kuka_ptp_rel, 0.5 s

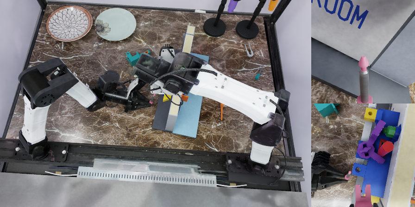R joints 73 110 115 -81 27 62, 211 -49 242, 49 5 -87, 8 -100 -1, 15. L joints -46 121 41 55 45 -9, 213 9 40, -6 -95 -29, -90 -7 44, 12. Camera -156 -26 926, 39 1 -92, 6 -100 2

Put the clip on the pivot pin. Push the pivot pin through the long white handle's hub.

R: PTP_REL {A1 0.34, A2 -0.19, A3 -1.30, A4 0.43, A5 0.15, A6 0.10}
R: GRIP(0.0)
L: PTP_REL {A1 1.44, A2 11.97, A3 8.12, A4 14.17, A5 6.37, A6 5.27}
L: GRIP(0.3)
